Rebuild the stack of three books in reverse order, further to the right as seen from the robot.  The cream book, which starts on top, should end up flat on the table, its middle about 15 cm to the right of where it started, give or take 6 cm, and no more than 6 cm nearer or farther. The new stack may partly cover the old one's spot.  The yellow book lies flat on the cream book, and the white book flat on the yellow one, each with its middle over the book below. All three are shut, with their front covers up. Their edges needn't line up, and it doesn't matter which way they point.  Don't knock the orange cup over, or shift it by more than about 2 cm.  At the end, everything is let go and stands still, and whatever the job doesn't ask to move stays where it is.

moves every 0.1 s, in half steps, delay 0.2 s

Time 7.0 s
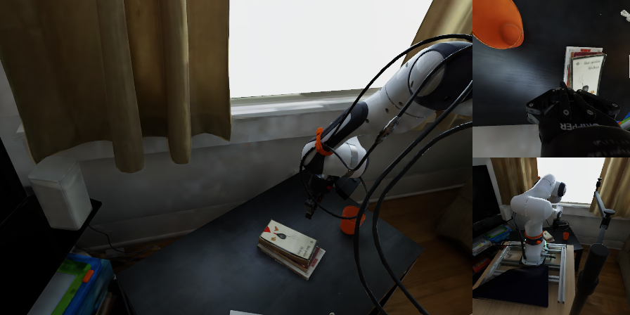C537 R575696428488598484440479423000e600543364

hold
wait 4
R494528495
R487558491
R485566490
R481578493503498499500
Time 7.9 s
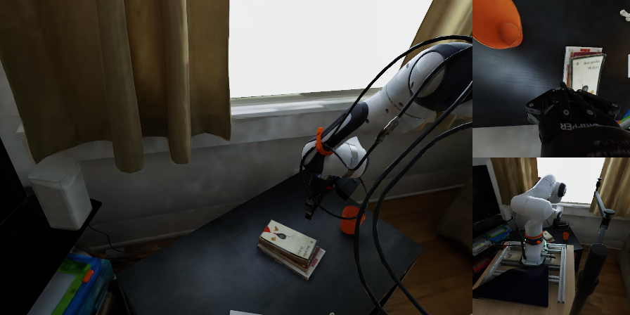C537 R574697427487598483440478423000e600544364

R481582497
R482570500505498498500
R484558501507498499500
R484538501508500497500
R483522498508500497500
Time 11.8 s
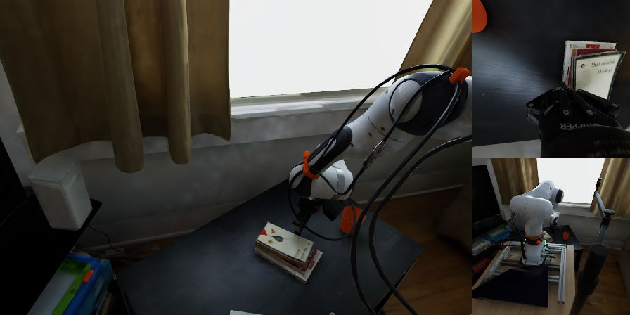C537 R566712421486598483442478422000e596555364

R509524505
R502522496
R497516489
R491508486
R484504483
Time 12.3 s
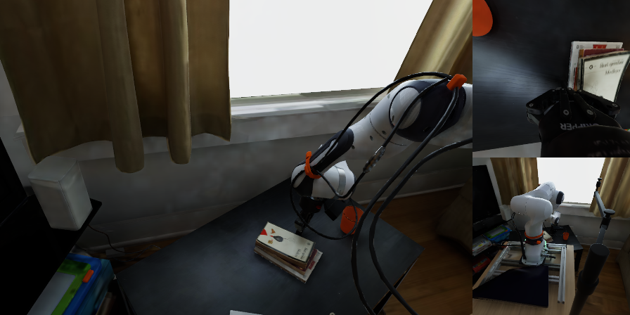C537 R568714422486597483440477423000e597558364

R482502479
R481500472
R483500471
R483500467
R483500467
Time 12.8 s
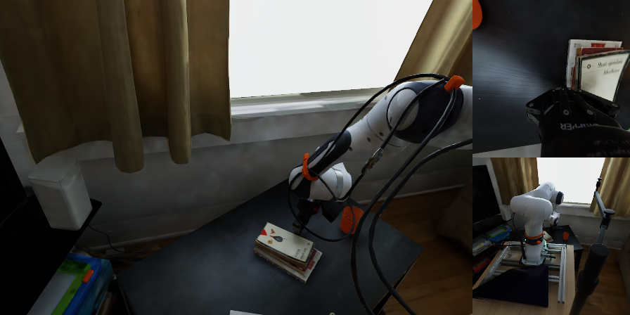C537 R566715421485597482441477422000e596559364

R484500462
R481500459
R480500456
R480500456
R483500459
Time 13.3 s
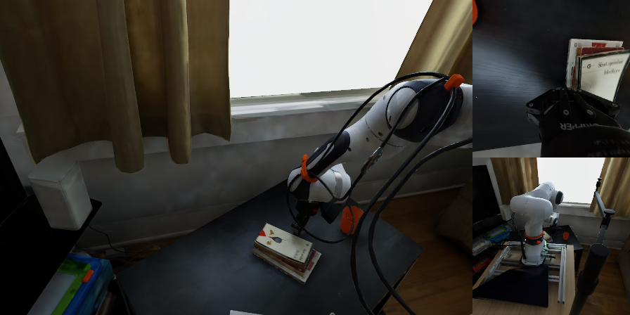C537 R565715420486597483442478422000e595558364

R500500500500500500500
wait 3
R497500496
R495500493
R494500490
R491500486
R488500485
R485500481
R484500478
R482500475
R481500472
R480500469
R483500471
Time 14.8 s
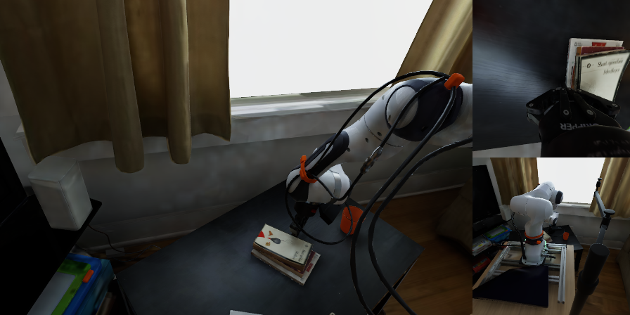C537 R563715419485597483442478422000e595558364

R485500472
R487500473
R489500474
R489500474
R491500475
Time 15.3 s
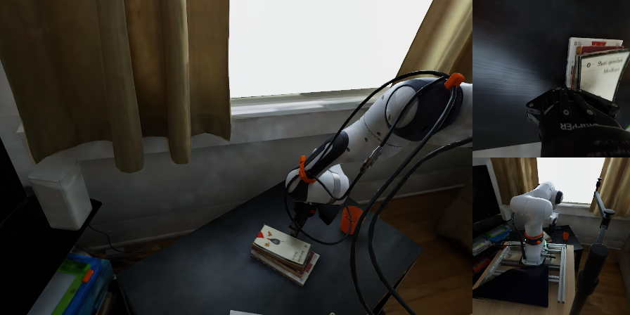C537 R562715419485597483442477422000e595558364

R492500476
R493500478
R496502482
R498502483
R498502486
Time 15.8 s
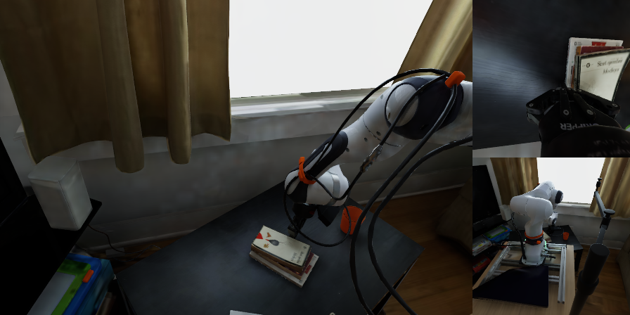C537 R561714417485597483443478421000e594557364

R501502489
R503502495
hold
R504500500
R504500500
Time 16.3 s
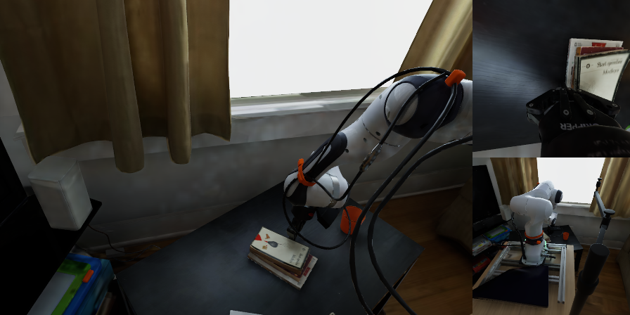C537 R560715415485597483442477422000e594556364

R504500500
R504500500
R504500500
R504500500
R504500500
hold
R503498504
R503498504
R508468511506500497500
R513436518513500493500
R510400519527502487514
R505370516540504484509
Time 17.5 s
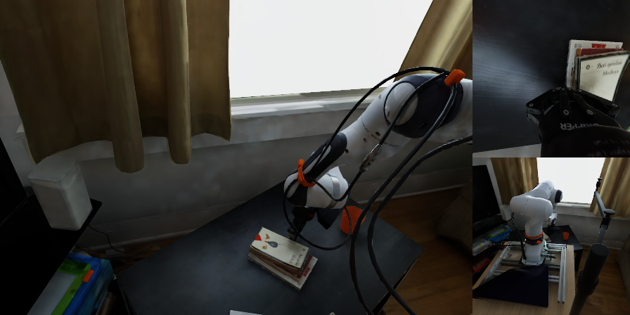C537 R561714415486598484442479422000e592554363

R484372487546504481513
R467382456548502477500
R455404434548502477512
R450418427550504478507
R461440448537502485505
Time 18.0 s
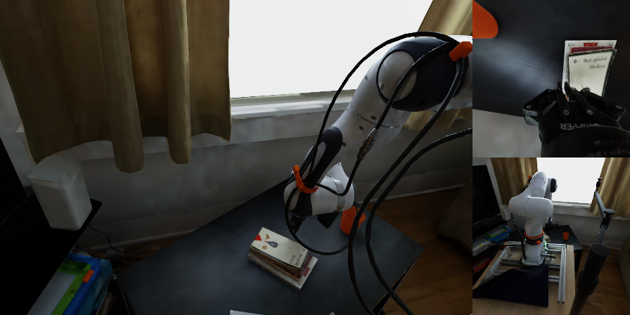C537 R559699414497600508439504421015e579538358

R464454452537502485500
R465466455540502484500
R462472451545502483504
R450482440550502481500
R444492439550500481506
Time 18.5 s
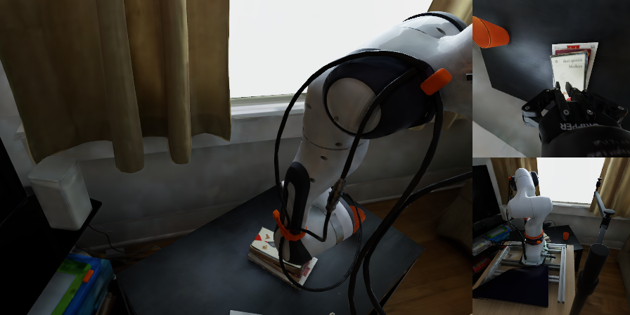C537 R553689401510594532439531427022e549534337

R446500447545498483500
R454504463540496484500
R470512484526496489500
R478518491520496492500
R480522494515498492500
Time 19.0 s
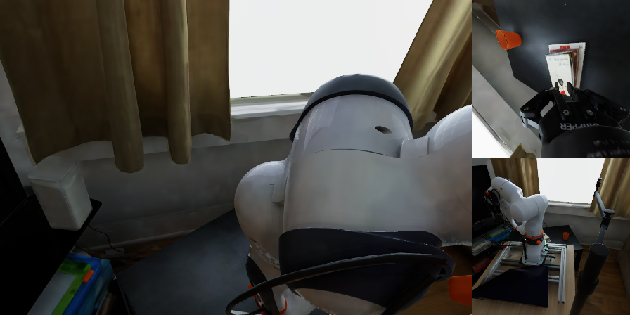C537 R546684388521580556443556440028e526545299

R481526493511500492500
R475528487508500493500
R472532481507498495500
R474534480507498495500
R478536482505500494500
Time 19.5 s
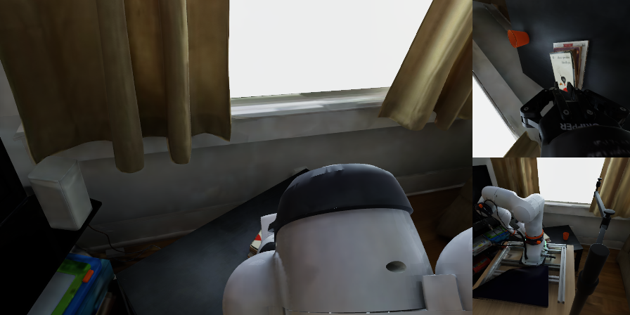C537 R545682387524572565445565447028e525555278

R480536483505500494500
R483538489503498495500
R486540493
R491542495496498495500
R495542497493500496500
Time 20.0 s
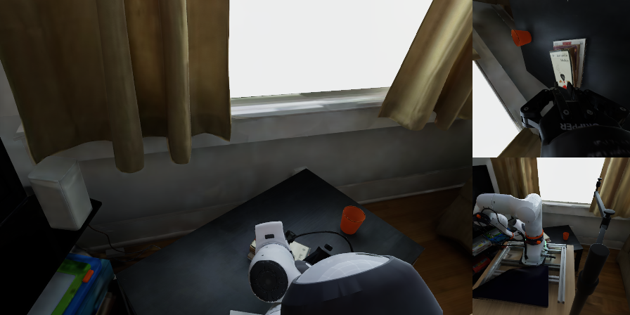C537 R542680384525567570446570453028e528563262

R493542496493500496500
R490542493492500498500
R489538494492500498500
R493528496495498497500
R496520498
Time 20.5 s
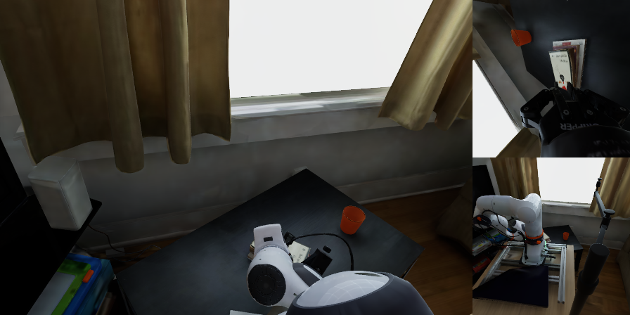C537 R542683384526567570447570452028e529566261

R499510497
R502504496
R502500496
R502496496
R499496497
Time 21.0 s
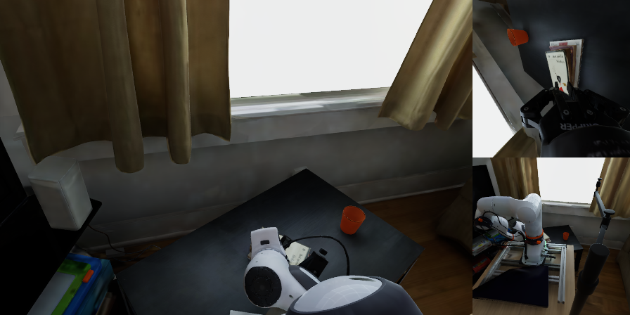C537 R541686384526568569448570451028e529569261

R499496497
R499496497
R499496497
R499496497
R499496497
R499496497
R499496497
R501496498
R503496499
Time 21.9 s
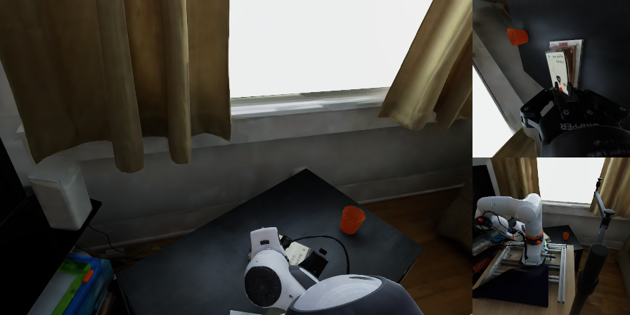C537 R541686384526568569448570451028e529568261

R504496500
R504498500
hold
hold
hold
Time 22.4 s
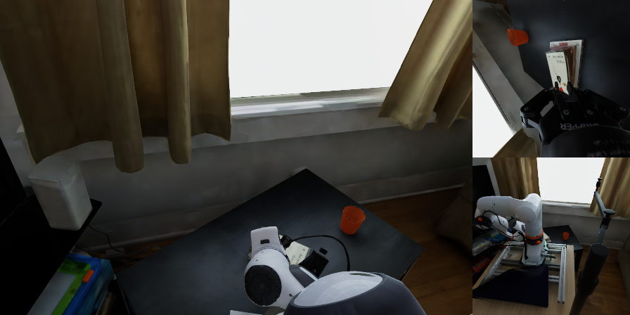C537 R541686384526568568448570451028e529568262

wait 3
R499528506
R503554511
R503566515
R502574526
R502572530
R502566530
R501560528e515562523
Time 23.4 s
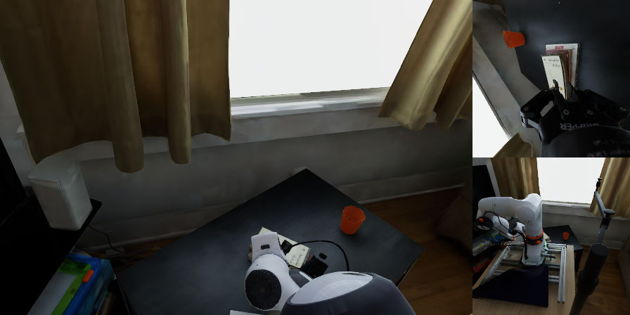C537 R542692383527569567448569449028e529571264

R501552525e514554521
R500540522
R500532522
R500530522
R500530522
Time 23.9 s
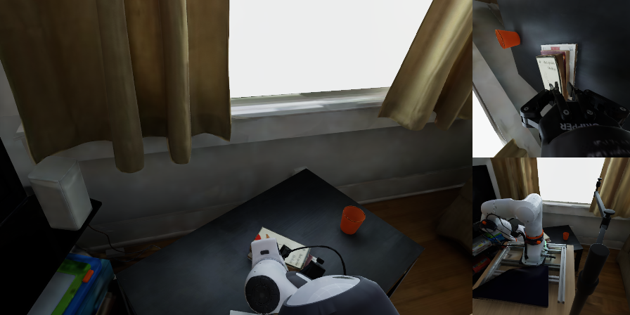C537 R543699385527569567449569449028e530577267

R503532524
R503532524
R503526524
R501520523
R501514521
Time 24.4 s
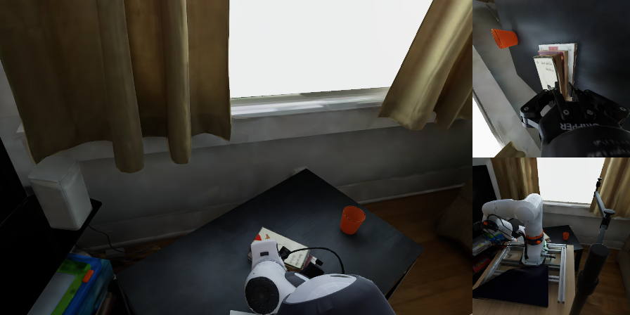C537 R543702386527569567448569449028e531579268

R499512520
R500512518
R500512518
R501510516
R502508514
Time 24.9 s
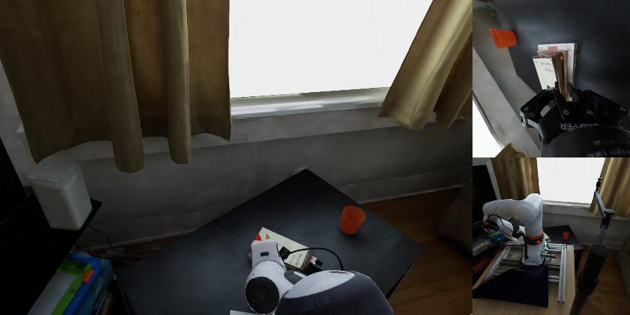C537 R543703387526569567448569449028e531580270

R501504507
hold
R497498496
R497496496
R498494495
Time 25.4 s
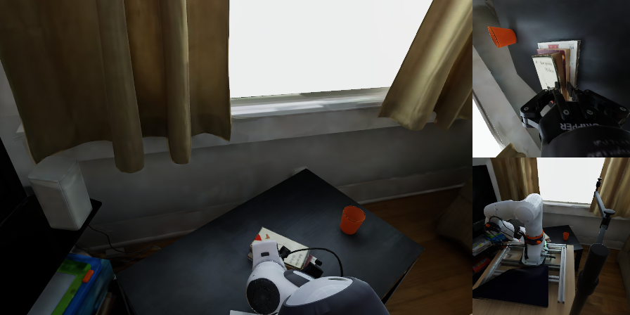C537 R544705389526568569448570451028e532583270

R500496496
R504496497
R506496497
R506496497
R505496498
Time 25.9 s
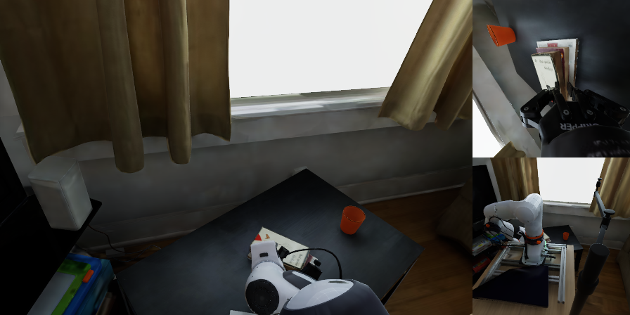C537 R542705389525568569448570450028e532584270

R505496498
R504496497
R502498496
R502498496
R500498496
hold
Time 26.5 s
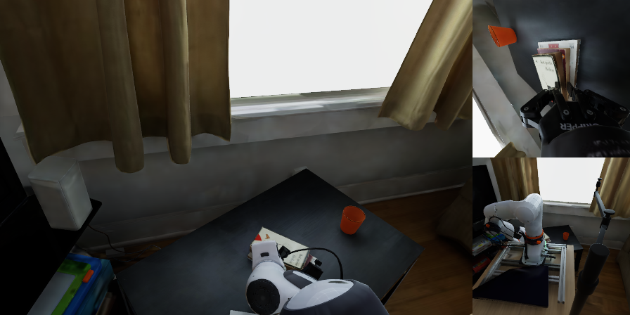C537 R543705389526568569448570451028e532583270

R502498501
R503498506
R508500511
R513500514
R514502516
R512504520
R508500520
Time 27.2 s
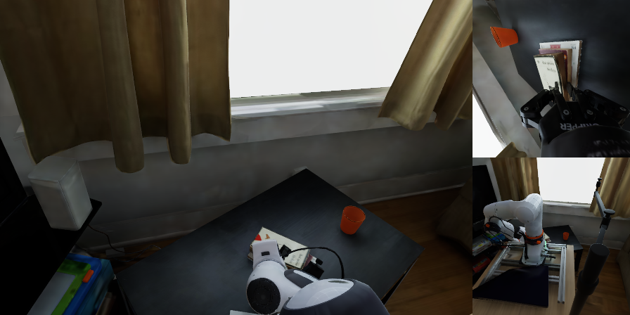C537 R544704389527567569449571451028e532583270

R504496518
R502490517
R500486518
R502482519498496504500
R501480521498494504500
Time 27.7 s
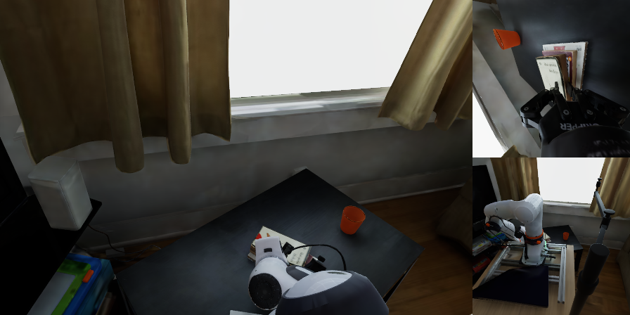C537 R547703391528567569448571452028e532583272

R502480522498492504500
R503482520497490501500
R503484520496478495500
R501486521494468490500
R502488519490464484500
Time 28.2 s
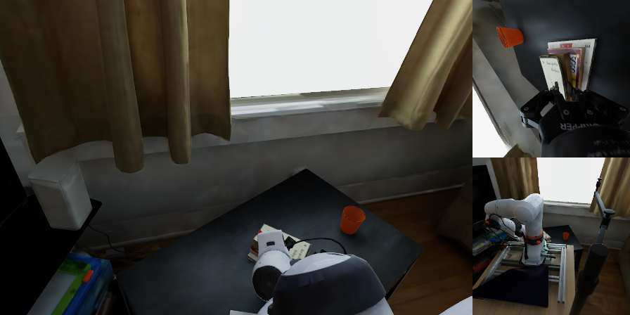C537 R548699394527567569449571451028e530580275

R503490520490462481500
R502488519490468481500
R501486521491472482500
R501480523494484490500
R502476526496494495500
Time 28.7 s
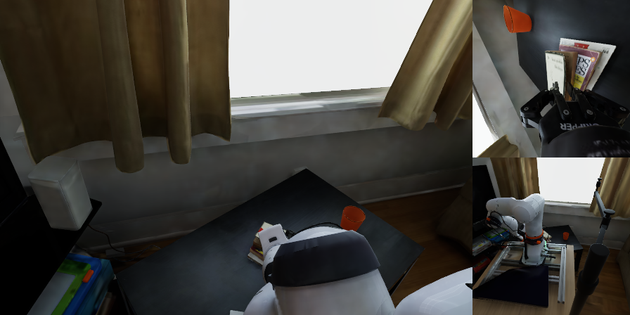C537 R549697397522567571467573440028e529577281

R504474527498500499500
R504472527497504501500
R505472525497506501494
R509472522496510500494
R505480516496506500479
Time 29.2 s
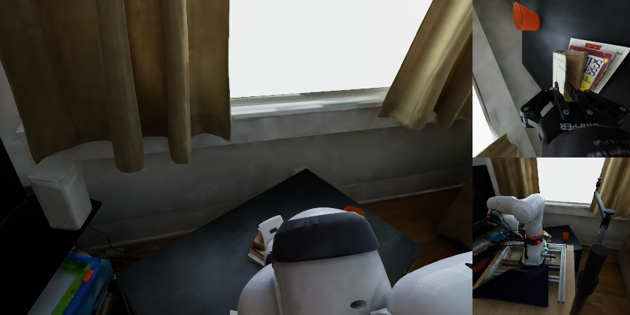C537 R550693402523567571470574440027e528574284

R502488510496504500484
R498492504496500498481
R498492504496498498491
R496494503496498498495
R496496503
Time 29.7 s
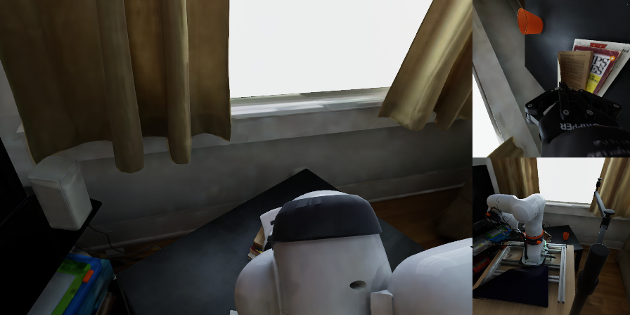C537 R552689403526567569466574441004e527570286

R495496504
R495498504
R495498504
R497498505
R497500505
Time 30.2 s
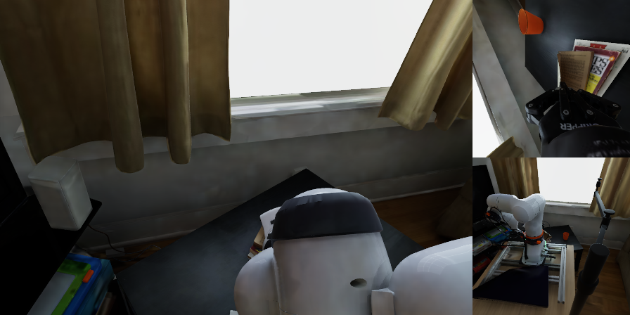C537 R552689403526567569467574441003e527569286

hold
hold
R498504499
R498506499
R496506498
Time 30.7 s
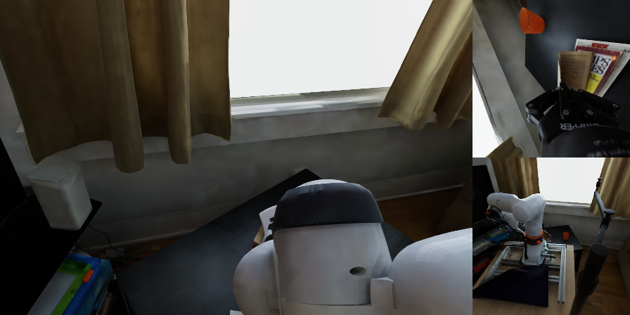C537 R552688404526568569468573440003e526568288

R498506499
R498504499
R498504499
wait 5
R528500510502504501498
R558502519502510501498
R572502522502512501498
R587502527502512501498
R594504528502510501498
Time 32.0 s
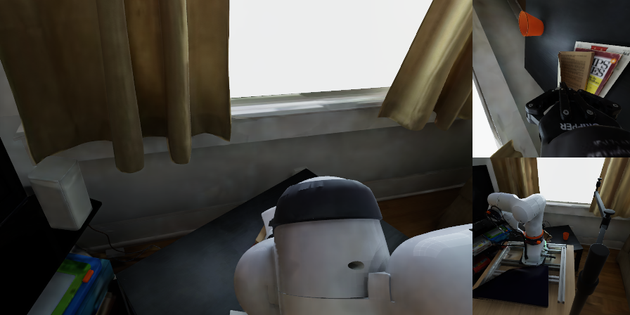C537 R555689405528569567466573440003e527568290

R585504524500508500498
R586506524501506498498
R586510524501504498498
R576510523
R569516522499500497498
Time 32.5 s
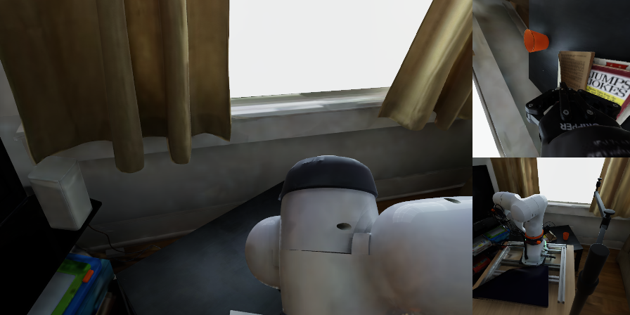C537 R570690410533568565460573444003e529570301

R561520522
R548522520
R538520518500498500498
R525516513
R520516510
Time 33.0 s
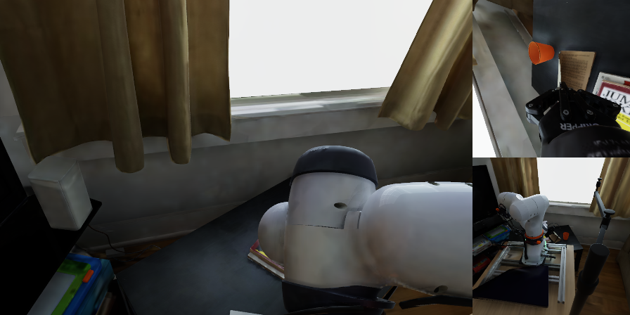C537 R583692414535568564459573445003e532572310

R515516510
R513516509
R515516510
R516516508
R518516509
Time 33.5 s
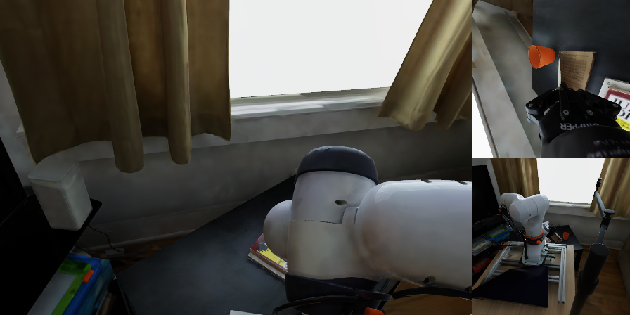C537 R587694416536568564458573445003e534575313

R514514507e514512521
R512514506
R510512503
R506512501
R505510498
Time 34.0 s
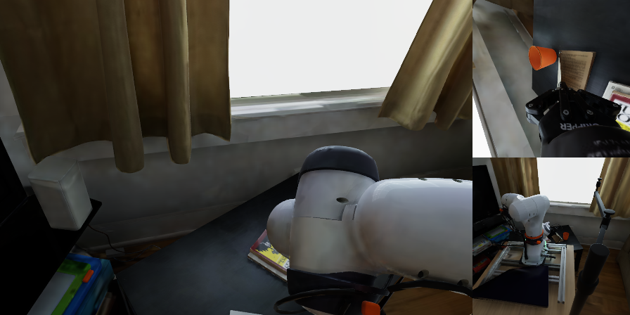C537 R589696417535568565459573445003e535576316

R504510497
R504510497
R504510497
R505508498
R504508500
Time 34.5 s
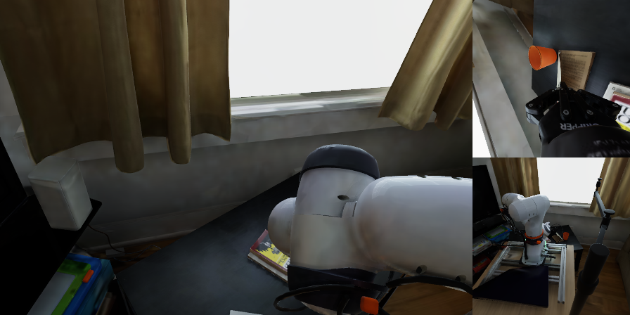C537 R589696417534568565460573445003e536576317

R504508500
R504506500
R503506499
R503506499
R503506499
R504506500
R504504500
R504504500
R503504499
R503504499
R503504499
R503504499
R503506499498502499515
R503508499498502499515
R497518492498502499523
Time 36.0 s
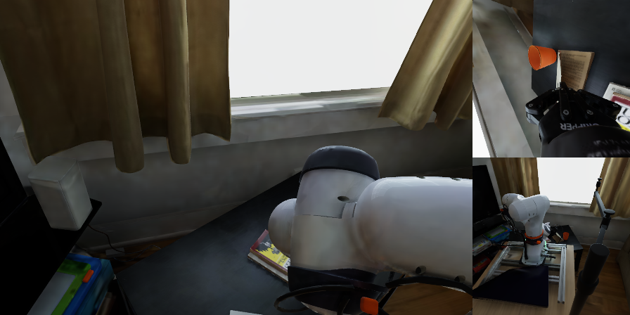C537 R589696417534568565460573445003e536577317

R490520488501500498513
R475522474501500498513
R465522464501500498506
R451504447
R441486436
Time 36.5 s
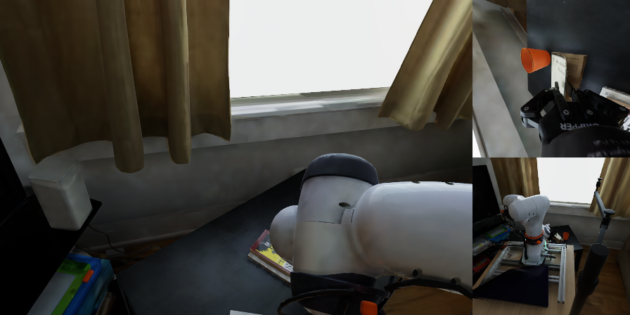C537 R589703414533569564459572444029e537580316

R452476448
R448468448505506498500
R444464446508510502500
R438464445509512505500
R428464440510514507500
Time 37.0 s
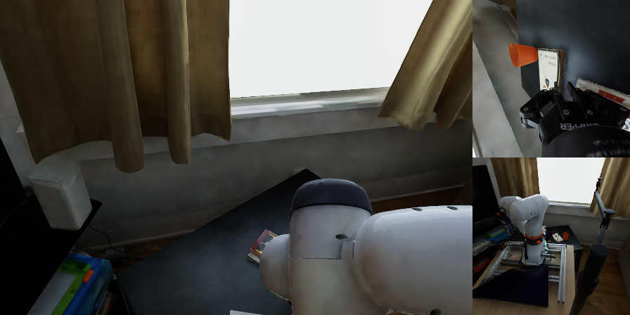C537 R579706405532570564459571443031e534582304

R419468435509516509500
R413472433508516511500
R405476431507516513500
R403478430507516513500
R406478433507516513500
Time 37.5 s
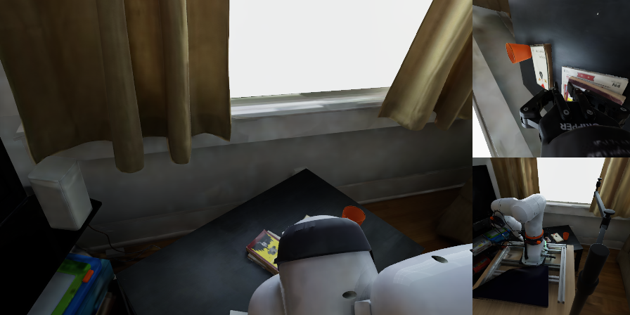C537 R567704397533568565452572449030e531582287

R430478452504512509500
R439484457505510507500
R450490463504510505500
R453494464504510505500
R452498466506508505500e509496448
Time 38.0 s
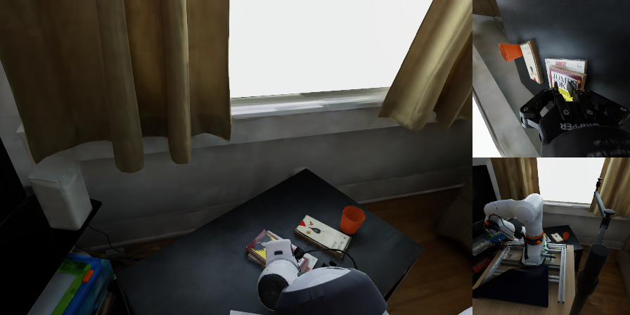C537 R555704387533569565446570453030e531582272

R456500468506506505500e509498457
R468506479504504505500
R478510486
R480516490
R483520493
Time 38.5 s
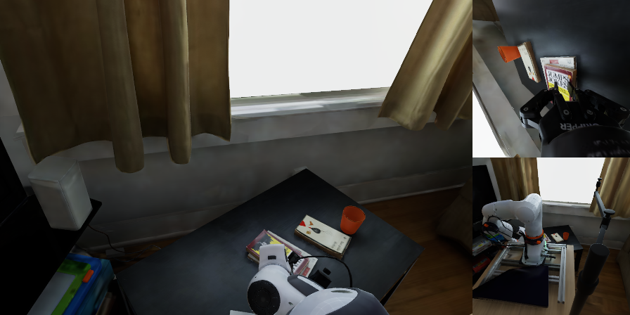C537 R551704384534568565443570456030e532582266

R483522493
R485526494
R484530496
R485530494
R486530493
